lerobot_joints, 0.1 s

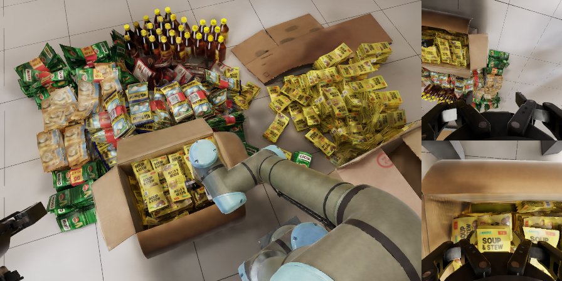R joints 91 -92 142 -141 -91 11, 331 -112 268, 0 0 -100, 15 99 0, 79. L joints 72 -128 113 -104 -83 -14, 370 307 664, 49 -2 -87, 2 100 -1, 88. Camera 89 12 1247, 36 -21 -91, -51 -86 0
{"right_j1.pos": 91.2, "right_j2.pos": -91.6, "right_j3.pos": 142.3, "right_j4.pos": -140.9, "right_j5.pos": -90.5, "right_j6.pos": 10.7, "right_grip.pos": 91, "left_j1.pos": 71.9, "left_j2.pos": -127.7, "left_j3.pos": 113.1, "left_j4.pos": -104.5, "left_j5.pos": -82.6, "left_j6.pos": -14.1, "left_grip.pos": 100}

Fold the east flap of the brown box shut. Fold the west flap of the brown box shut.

{"right_j1.pos": 91.2, "right_j2.pos": -92.5, "right_j3.pos": 142.2, "right_j4.pos": -140.4, "right_j5.pos": -90.5, "right_j6.pos": 10.7, "right_grip.pos": 91, "left_j1.pos": 71.9, "left_j2.pos": -127.7, "left_j3.pos": 113.1, "left_j4.pos": -104.5, "left_j5.pos": -82.6, "left_j6.pos": -14.1, "left_grip.pos": 100}
